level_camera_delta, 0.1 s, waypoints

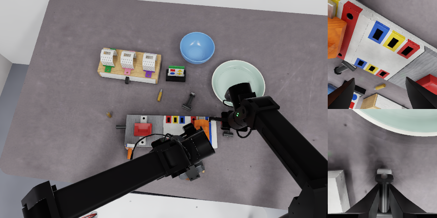R 234 747 181, 0 100 8, 100 1 -9, 12. L 37 676 133, 2 87 49, -88 25 -41, 62. Camera 763, 0 95 31, 100 0 0

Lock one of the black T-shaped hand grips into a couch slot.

R500470500501499500488 L500470480507507484468
